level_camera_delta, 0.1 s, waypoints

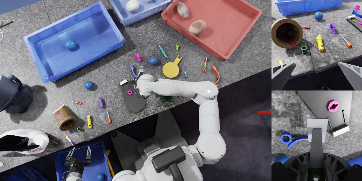R 19 1113 357, -16 90 40, -99 -15 -7, 20. L -328 1130 -84, -3 59 81, 100 -2 5, 79. Camera 1257, 0 97 24, 100 0 0

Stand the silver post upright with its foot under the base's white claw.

R462506495500477488480
